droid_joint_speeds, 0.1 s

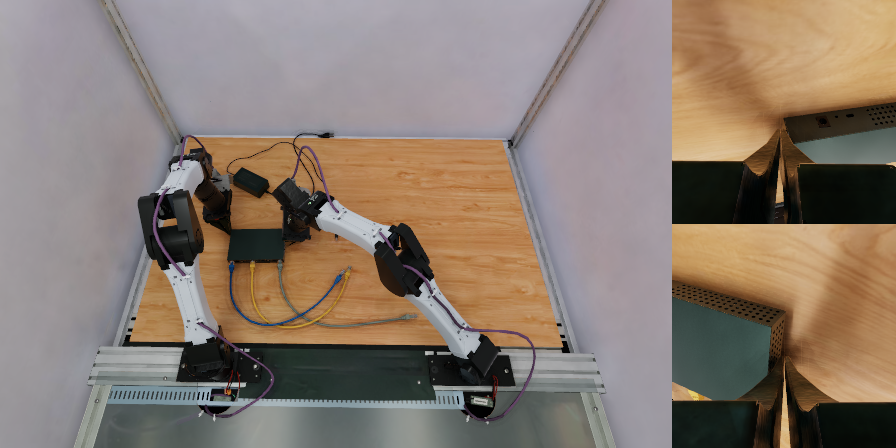R joints 50 148 131 -45 -3 46, 348 169 16, 26 39 -88, 14 -92 -37, 0. L joints 10 129 101 -66 12 6, 381 343 22, -2 -22 -97, 9 -97 22, 0. Camera -152 20 963, 51 1 -86, 1 -100 0

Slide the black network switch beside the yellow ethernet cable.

[-0.06, -0.35, -0.52, 0.17, 0.00, -0.07, 1.00, 0.19, -0.22, -0.09, -0.10, -0.06, -0.08, 1.00]
